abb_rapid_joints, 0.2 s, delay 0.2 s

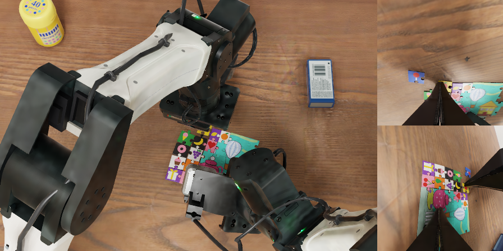R joints 43 104 29 33 2 -44, 281 12 15, 55 49 -68, 83 -21 52, 0. L joints -29 129 93 -55 -1 -13, 369 47 16, 1 1 -100, -27 -96 -2, 0. Camera 5 1 850, 39 7 -92, 6 -100 -5
T_ROB_R: MoveAbsJ [43.4,104.2,28.9,32.6,1.5,-44.0], vmax, fine, tool0;
T_ROB_R: g_MoveTo 0.0;
T_ROB_L: MoveAbsJ [-28.9,128.7,93.5,-54.8,-0.8,-13.3], vmax, fine, tool0;
T_ROB_L: g_MoveTo 0.0;

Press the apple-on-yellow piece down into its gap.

T_ROB_R: MoveAbsJ [43.2,106.2,27.6,31.0,0.8,-44.1], vmax, fine, tool0;
T_ROB_L: MoveAbsJ [-29.1,125.7,92.6,-56.9,0.7,-13.5], vmax, fine, tool0;
